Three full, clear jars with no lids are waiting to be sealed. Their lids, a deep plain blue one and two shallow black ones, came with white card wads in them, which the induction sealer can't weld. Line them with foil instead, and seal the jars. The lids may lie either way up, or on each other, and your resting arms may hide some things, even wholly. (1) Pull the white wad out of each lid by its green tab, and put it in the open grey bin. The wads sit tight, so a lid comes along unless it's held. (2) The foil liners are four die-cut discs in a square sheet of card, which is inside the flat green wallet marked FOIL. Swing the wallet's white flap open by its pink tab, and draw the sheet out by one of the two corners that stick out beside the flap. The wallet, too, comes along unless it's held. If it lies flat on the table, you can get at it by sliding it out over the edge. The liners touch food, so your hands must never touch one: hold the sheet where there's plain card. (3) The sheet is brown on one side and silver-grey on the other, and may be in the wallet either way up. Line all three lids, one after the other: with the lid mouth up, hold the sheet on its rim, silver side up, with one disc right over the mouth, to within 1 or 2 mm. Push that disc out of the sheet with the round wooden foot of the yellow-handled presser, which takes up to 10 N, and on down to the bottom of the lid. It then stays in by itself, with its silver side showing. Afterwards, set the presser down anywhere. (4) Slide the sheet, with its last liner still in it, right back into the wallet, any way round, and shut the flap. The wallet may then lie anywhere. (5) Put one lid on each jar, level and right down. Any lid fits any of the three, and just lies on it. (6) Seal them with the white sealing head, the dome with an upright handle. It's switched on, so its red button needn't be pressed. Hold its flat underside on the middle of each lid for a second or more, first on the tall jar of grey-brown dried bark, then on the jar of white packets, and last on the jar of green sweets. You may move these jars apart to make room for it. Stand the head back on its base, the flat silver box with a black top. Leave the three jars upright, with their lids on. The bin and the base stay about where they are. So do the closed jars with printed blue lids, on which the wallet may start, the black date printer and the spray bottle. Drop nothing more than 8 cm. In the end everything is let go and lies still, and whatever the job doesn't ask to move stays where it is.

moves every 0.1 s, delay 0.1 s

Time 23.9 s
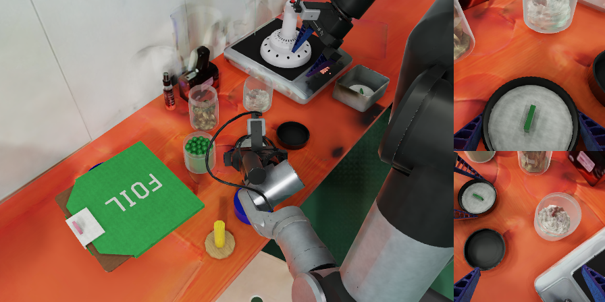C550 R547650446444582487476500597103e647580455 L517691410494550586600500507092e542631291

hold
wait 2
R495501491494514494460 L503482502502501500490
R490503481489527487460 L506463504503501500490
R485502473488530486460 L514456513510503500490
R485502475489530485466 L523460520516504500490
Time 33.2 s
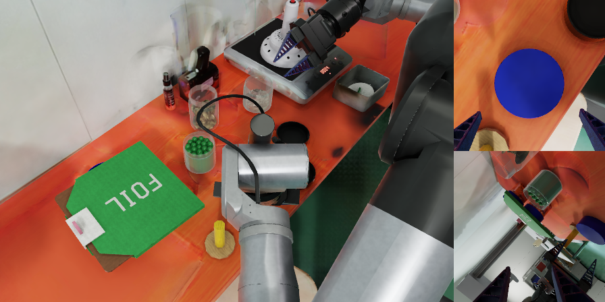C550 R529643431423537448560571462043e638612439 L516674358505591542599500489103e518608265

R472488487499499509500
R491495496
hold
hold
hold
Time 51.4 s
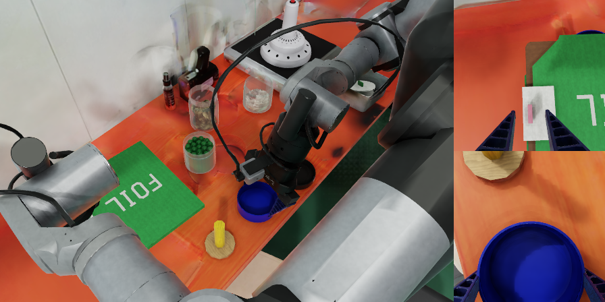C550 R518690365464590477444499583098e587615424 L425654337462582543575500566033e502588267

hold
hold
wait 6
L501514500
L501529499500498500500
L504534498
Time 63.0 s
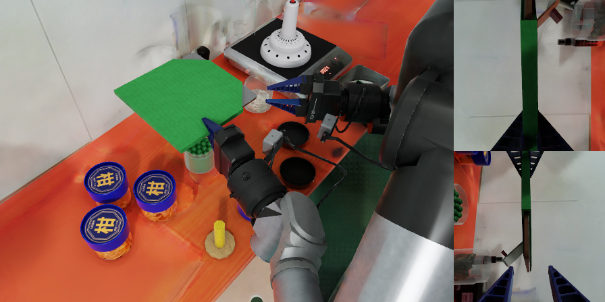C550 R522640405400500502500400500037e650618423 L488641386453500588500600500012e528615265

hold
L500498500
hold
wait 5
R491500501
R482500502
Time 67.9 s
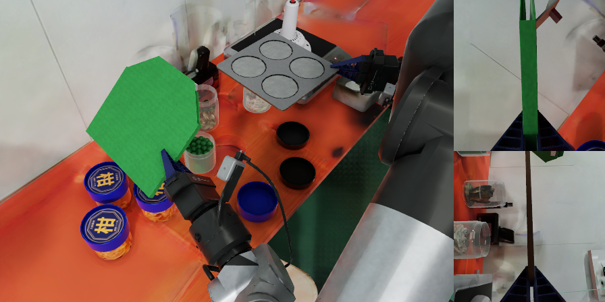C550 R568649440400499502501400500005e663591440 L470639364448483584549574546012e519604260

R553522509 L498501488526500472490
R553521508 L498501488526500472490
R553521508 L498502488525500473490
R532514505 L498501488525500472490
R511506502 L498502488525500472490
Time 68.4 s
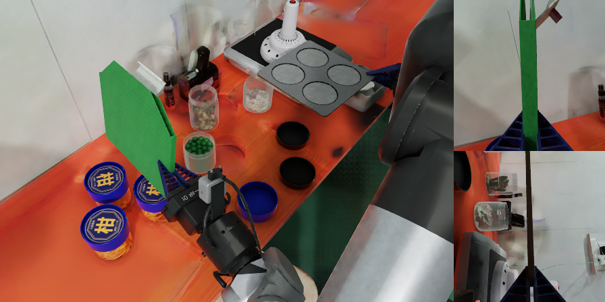C550 R593658444400500502500400500006e666595435 L468639358437474573573512567012e521607262

L499501488526499472490
L499501488526499472490
L500505489526500472490
L499509489526500472490
L499517488526500471490
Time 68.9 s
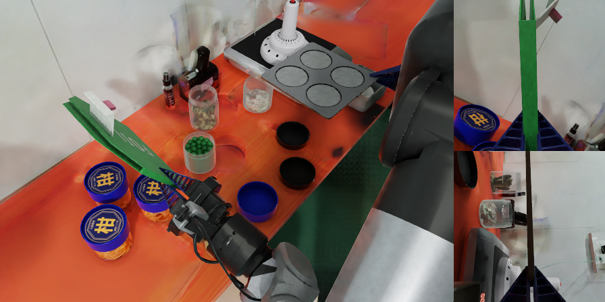C550 R594659444400500502500400499006e666595434 L467641352424478561561445557012e524608261

L499521488526500472490
L499525488525500472490
L499527488525500472490
L499528489525500472490
L499528489525500472490
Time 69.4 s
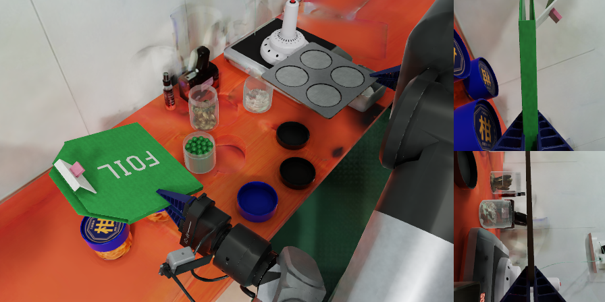C550 R594659444400500502500400499006e666595434 L466652346416492553520403517012e526609261

L500527493514500484490
L501527497502500496490
L501527500
L500525500
L500519500
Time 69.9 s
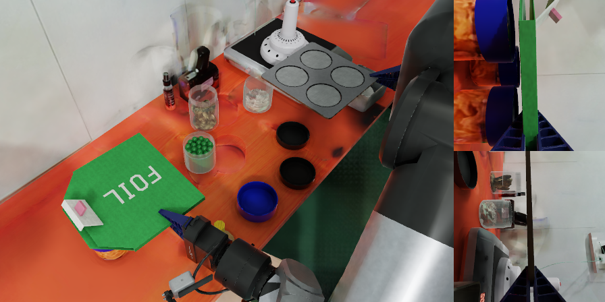C550 R594659444400500502500400499006e666595434 L466665343415500553501400500012e528613263

L500513500
L500506500500500500528
L500502500500500500528
L500500501500500500522
L500501500500500500505
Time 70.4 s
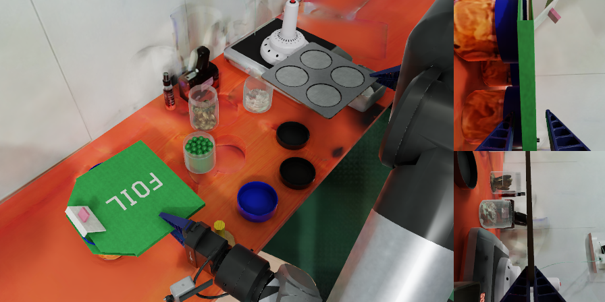C550 R594659444400500502500400499006e666595434 L466669343415500552501400500036e529616266

hold
hold
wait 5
L514500492
L528500483
L536502478
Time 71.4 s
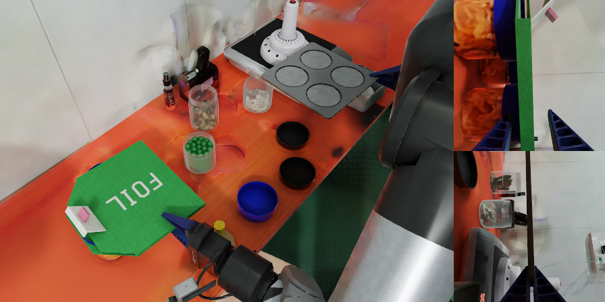C550 R594659444400500502500400499006e666595434 L471669340415499552501400500038e530613263

L534501477
L527492489486504493522
L521483499472508487522
L516473510469510485513
L515475516470510485500
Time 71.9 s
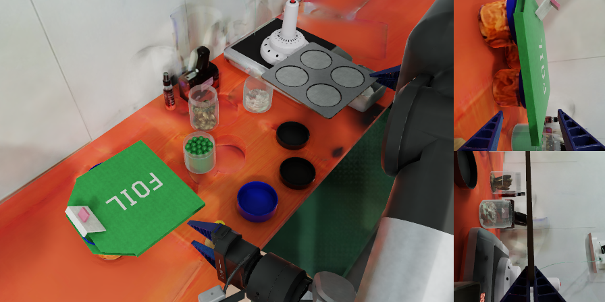C550 R594659444400500502500400499006e666595434 L482667335419524554491405529059e529602253

L505482524471510485500
L497489530471510485500
L499493528468511485500e449484534
L505493525464513484500e448492546
L521493516460515482500e452501555
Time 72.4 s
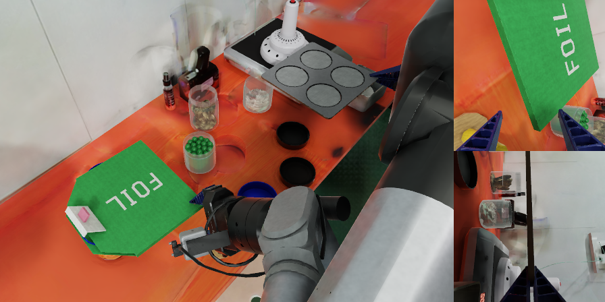C550 R594659444400500502500400499006e666595434 L483664342439570537475438575060e510588259

L535493508457516481500e455511566
L552492498455518479500e461518576
L560491490455518479500e468520584
L539490493472513488500e481512559
L512492501490506497500e493503525
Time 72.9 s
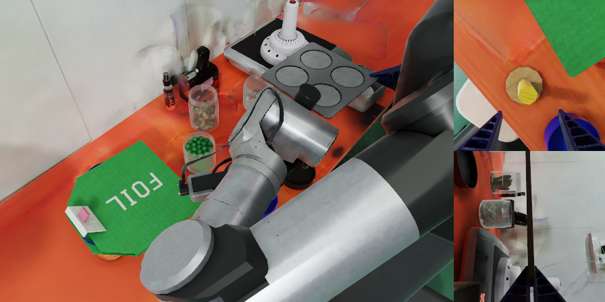C550 R594659444400500502500400499006e666595434 L501664341465594499482494598060e496592281

hold
hold
hold
hold
L496511499500501500485
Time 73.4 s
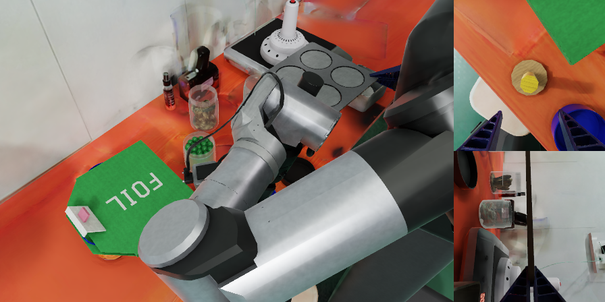C550 R594659444400500502500400499006e666595434 L502663341466594495485500599060e495593287

L492521498500500500485
L491527495499499500491
L491527496e499496497
L491527496e499496498
L488525496
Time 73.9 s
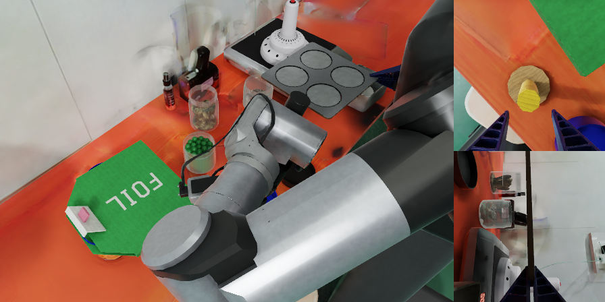C550 R594659444400500502500400499006e666595434 L499674341466594495485500599046e496594285

L492519496
L497513497
L499506500500500499461
L500503500500500499461
L500501500501500500474
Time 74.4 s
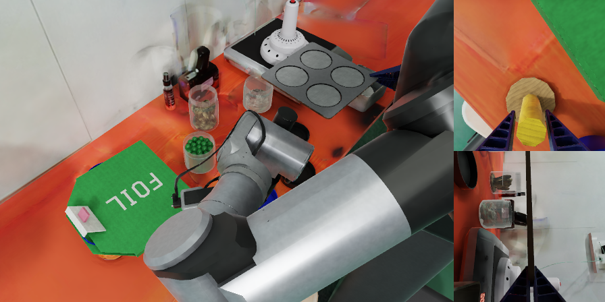C550 R594659444400500502500400499006e666595434 L496680339467594495485500599023e496595285

L500500500501500500485
L500500500500500500485
L500500499500500500485
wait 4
L498487500499515497490
L497475500497530494490
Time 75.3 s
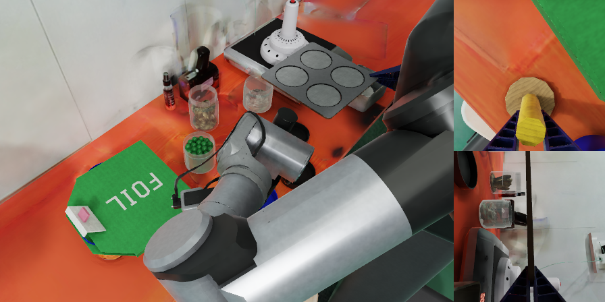C550 R594659444400500502500400499006e666595434 L496680339468595496490501599023e496593284

L497470507498536494490
L502473513499536494490
L507477518500536496490
L510480521501536496490e497488499
L515483524502536496490e498494502
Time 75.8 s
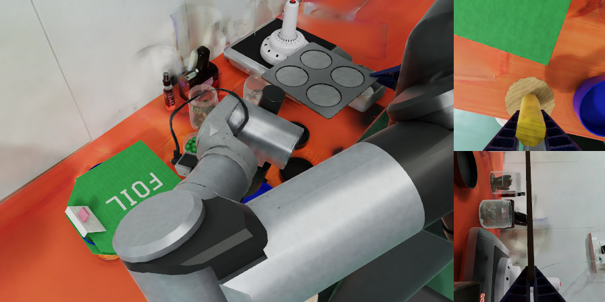C550 R594659444400500502500400499006e666595434 L499667345482598511559502581023e492578280

L515485526503535498490
L520486528503536499490
L523488531503537499490
L527490533504537499490
L527492535505536500490
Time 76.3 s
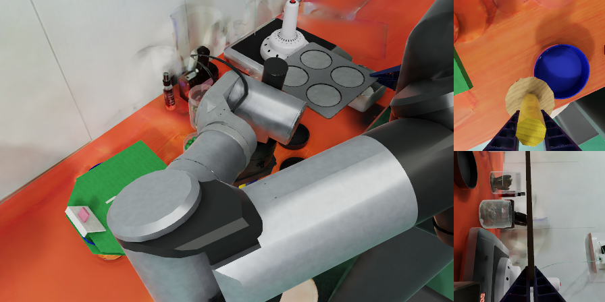C550 R594659444400500502500400499006e666595434 L510661359497597523596497527023e490578286

L531495538506535500490
L534498541507534501490e499519532
L535502542506532501490e502523536
L535504542506529502490
L519503525504516501490
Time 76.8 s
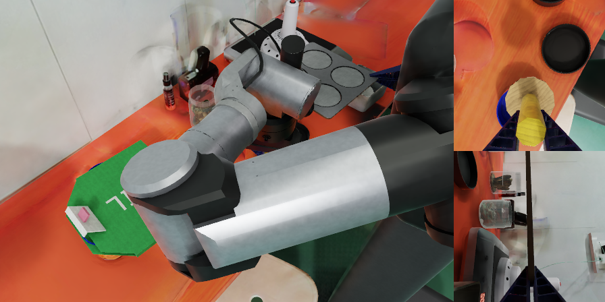C550 R594659444400500502500400499006e666595434 L527660379512594531594499467023e489584300

L506501507501504500490
hold
hold
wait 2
R491511481
R483522462
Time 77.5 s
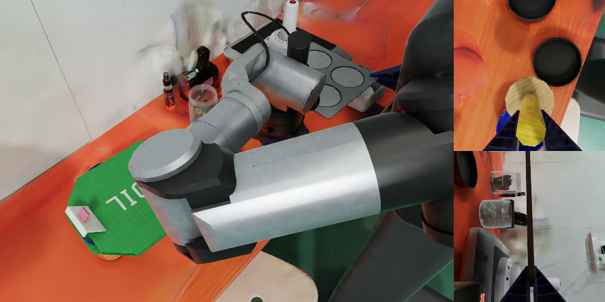C550 R593660442400500502500400498006e665598432 L528661381513594532593500464023e489586304

R478526452499499500496
R479525454
R479526455
R479527454499499500496
R479526455
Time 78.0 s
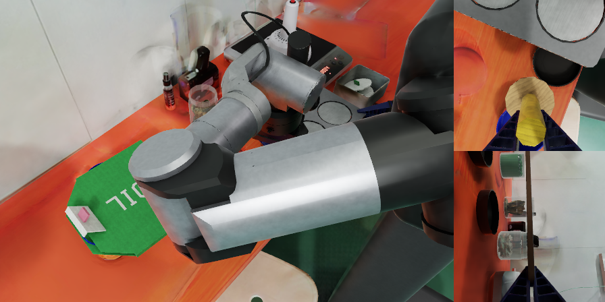C550 R584672420400500501500400499006e662609423 L528661381513594532593500464023e489586304

R479526454
R488525473
R497524492
R502519503
R500513500
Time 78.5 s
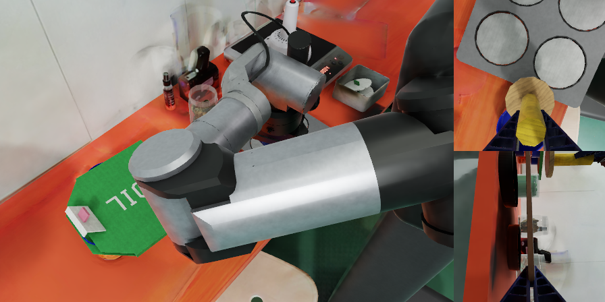C550 R577684407400500501500400500006e654621411 L528661381513594532593500464023e489586304

R500506500
R500502499
hold
hold
hold
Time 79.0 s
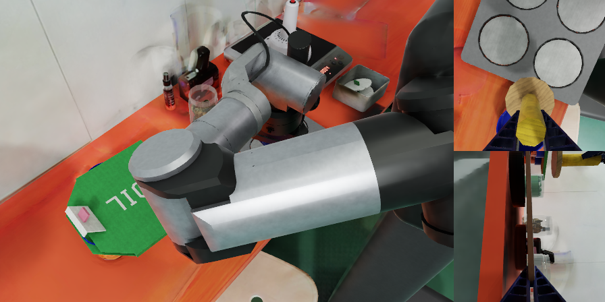C550 R577687407400500501500400500006e651623409 L528661381513594532593500464023e489586304

R500499500
hold
R500499501
R501500502
R501502502
R500504501
R499503500
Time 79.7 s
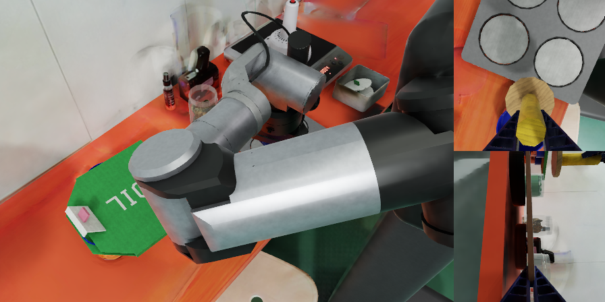C550 R578687407400500500500400500006e651623409 L528661381513594532593500464023e489586305

hold
hold
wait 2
L516507508
L532514515
L542517517
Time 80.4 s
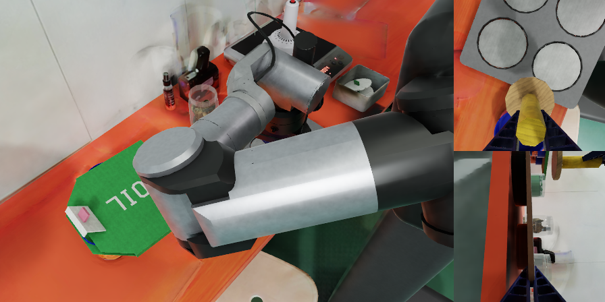C550 R578687407400500500500400500006e650624408 L535663384513594532593500464023e491590309

L538518516
L524522509
L509525503
L501517499
L502505499e504507497
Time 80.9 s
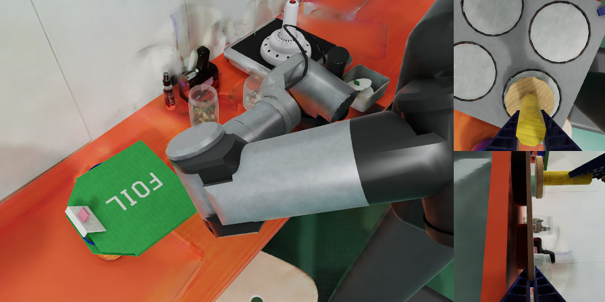C550 R578687407400500500500400500006e650624408 L545673389512594531593500464023e496599318

hold
hold
hold
hold
L500503501
L500506501
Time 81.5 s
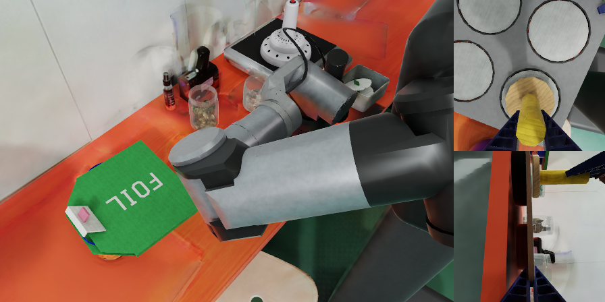C550 R578687407400500500500400500006e650624408 L545673389513594532593500464023e497600318

L500508500
L500509499
L500509499
L500510498
L500506499
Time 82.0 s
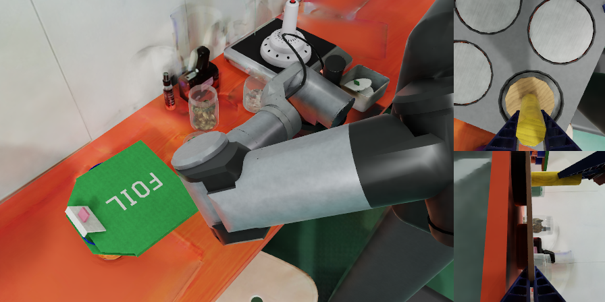C550 R578687407400500500500400500006e650624408 L545677389513594532593500464023e498602317

L500506499
L500507499
L500507499
L500504499
L500502499
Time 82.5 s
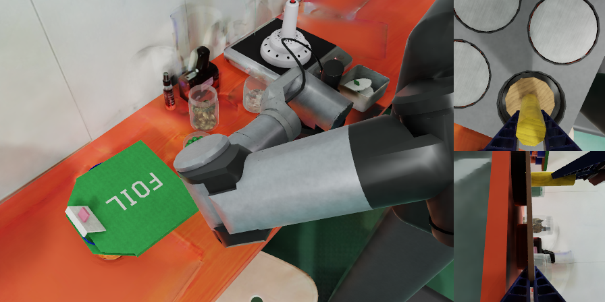C550 R578687407400500500500400500006e650624408 L545679389513594532593500464023e498602317

L500502498
L500502498
L500502498
L500502498
L500502498
L500502498
L500492498
L500483498
L499475501
L498474502
L477480495501504500490
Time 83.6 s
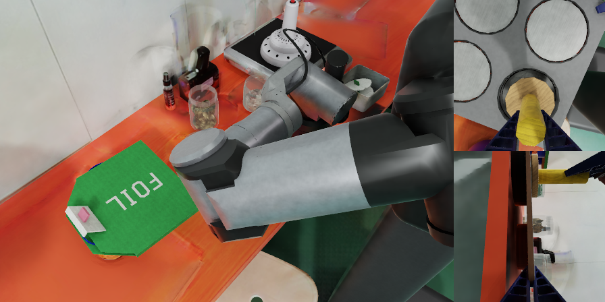C550 R578687407400500500500400500006e650624408 L546672388513594531593499464023e497599317

L456485487501508500490
L443488484500507501490
L446487486501507501490e488476464
L444488486501507501490e492479466
L446489484500507500490
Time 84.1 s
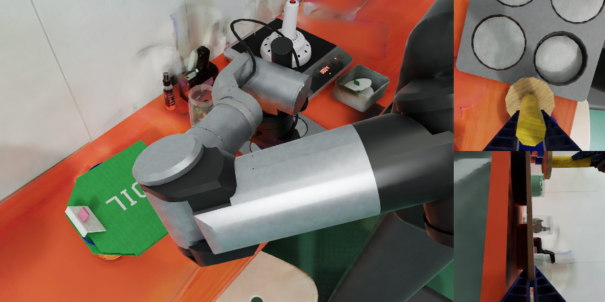C550 R578687407400500500500400500006e650624408 L522665380518594529585499448023e490586302

L444488484500507501490
L444488485501507501490
L465492492501503501490
L487497498
hold
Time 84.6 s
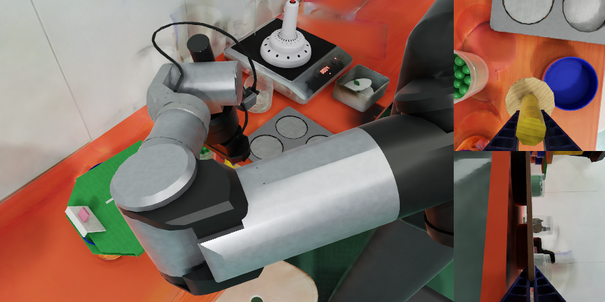C550 R578687407400500500500400500006e651623410 L503661374520594527580500440023e488579293

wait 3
R500486500
R500473500
R488479484499486501495
R472491467499472501495
R464497463501467500495
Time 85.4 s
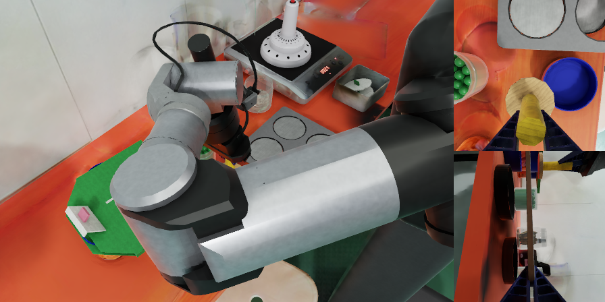C550 R574681402401500486500400500006e654619417 L503661374520594527580500440023e488579293

R465497463501467500495
R479504479500480501495
R493512497501494501495
R503512500
R501504501
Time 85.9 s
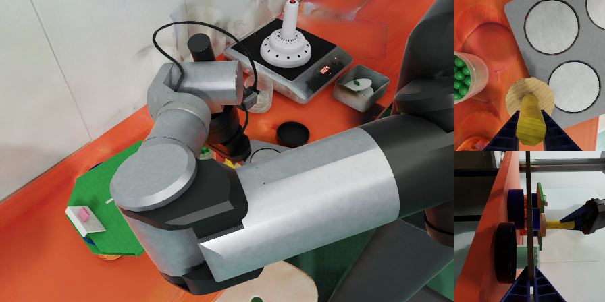C550 R563683390412500453500400500006e641620426 L503661374520594528580500440023e488579293

hold
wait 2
R500499501
R500499503
R499500504
R499502503
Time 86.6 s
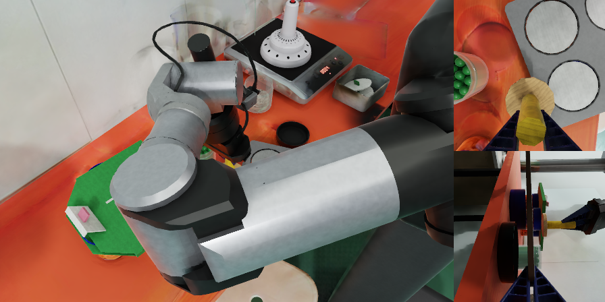C550 R563683390412500452500400499006e641621426 L503661374520594528580500440023e488579293

R500504501
R500503500
hold
hold
hold
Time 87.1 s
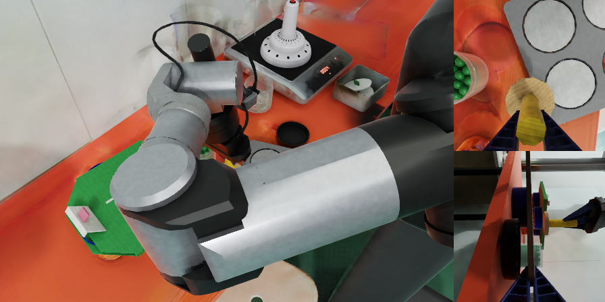C550 R563684391412500453500400499006e640621426 L503661374520594528580500440023e488579293

hold
R500497500
R500495500
R500496499
R500498498
R500502499
R501506501
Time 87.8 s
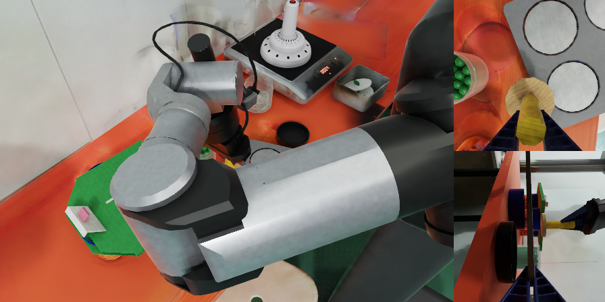C550 R563683390412500452500400499006e641620426 L503661374520594528580500440023e488579293

R501504500
R501502500
hold
hold
hold
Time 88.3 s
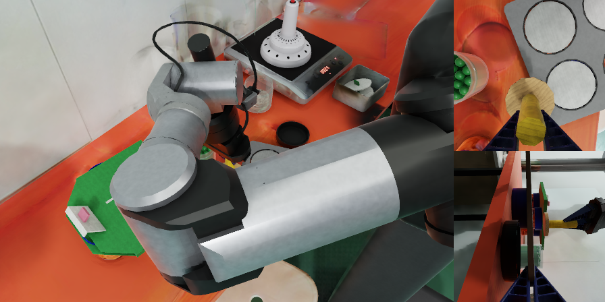C550 R563684391412500453500400499006e640621425 L503661374520594528580500440023e488579293

hold
L516503493
L531507485
L542512479
L541513478
L527518486
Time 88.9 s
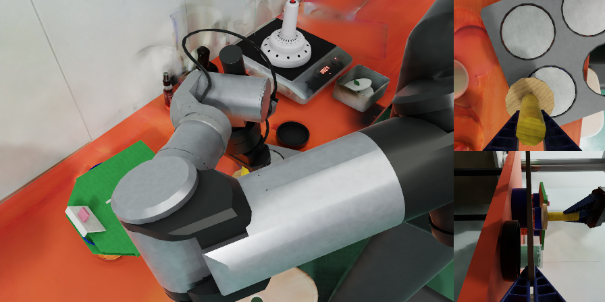C550 R563684391412500453500400499006e640621425 L514663369519594528581501441023e489580289

L512522493
L504515498
L502506498e503508499
L501502500
hold
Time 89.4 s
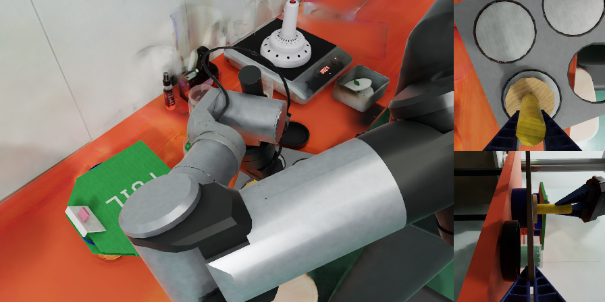C550 R563684391412500453500400499006e640621425 L519669367520594528580500441023e491584288

hold
hold
L501504499
L501507499
L501508499
L501508500
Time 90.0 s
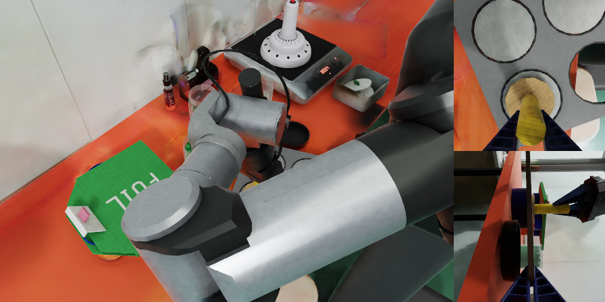C550 R563684391412500453500400499006e640621425 L519671367520594528580501440023e491586288

L500508500
L500510499
L501509499
L501508499
L501508499
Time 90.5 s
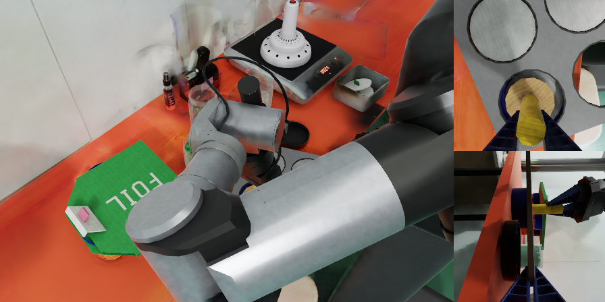C550 R563684391412500453500400499006e640621425 L519675367520594528580501440023e492588288

L501508500
L501506499
L501505499
L500507499
L501506499
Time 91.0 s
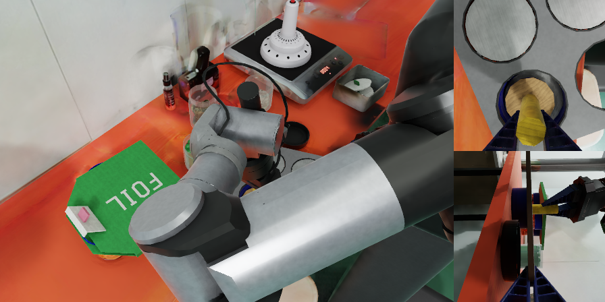C550 R563684391412500453500400499006e640621425 L519677367520594528580501440023e492589288

L501503499
L501502499
L501502499
L501502499
L501502499
L501502499
L501502499
L501502499
L501489499
L501477499
L499468501
L499468501
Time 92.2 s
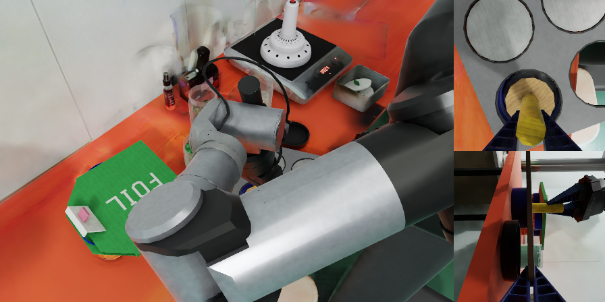C550 R563684391412500453500400499006e640621425 L519673366521594527580500441023e492587289

L507478521
L516488541
L522491551
L519493548
L519493548e509517551
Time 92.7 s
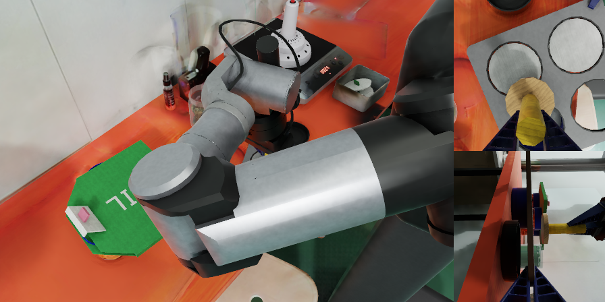C550 R563684391412500453500400499006e640621425 L526664382521594528580500441023e491588303

L519493548e513515550
L520492549
L519492550500499500490
L511496529
L502499508
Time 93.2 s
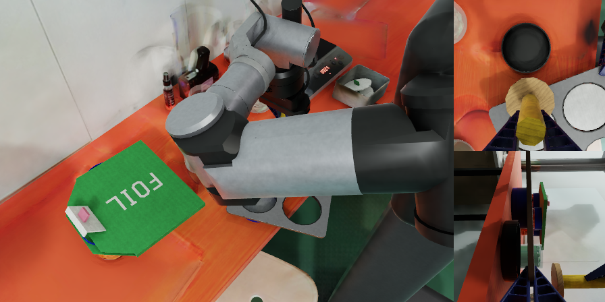C550 R563684391412500453500400499006e640621426 L536660405521594528580500440023e496593327

L498501499
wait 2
R500493500
R500486500
R516488515499513500496
R532495529499525500496
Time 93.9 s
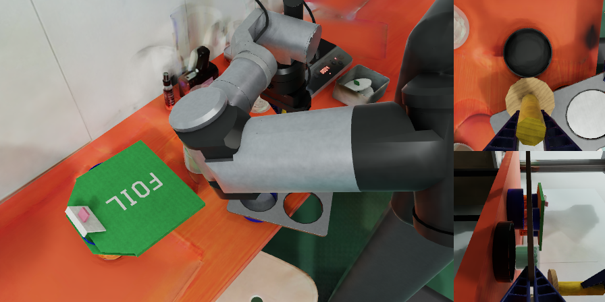C550 R564680393409499459501400499006e645619425 L536660406520594528580500441023e497593329

R544501533499528499495
R541500536500529499495
R524509520500517499495
R509519505500505500495
R500517502
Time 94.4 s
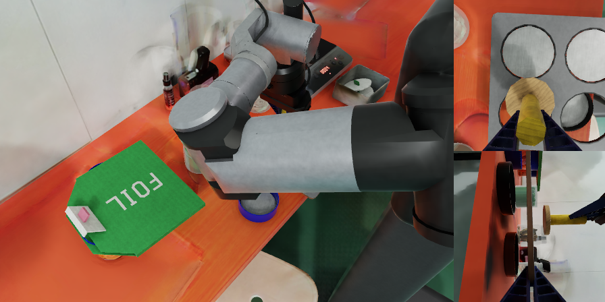C550 R579682405400500493500400501006e655619415 L536660406520594528581500441023e497593329

R500513501
R500507501
R499502500
hold
hold
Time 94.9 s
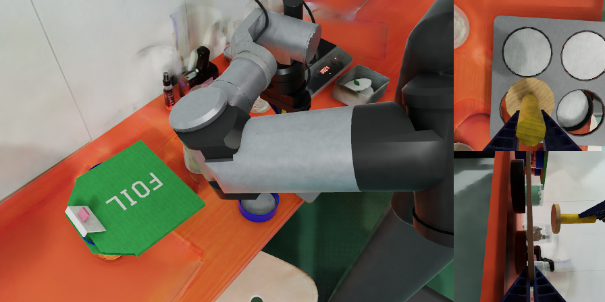C550 R579687405400500493500400500006e650624410 L536660406520594528581500441023e497593329

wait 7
R501500501
R502500501
R502502501
R501504500
R499503499
hold
hold
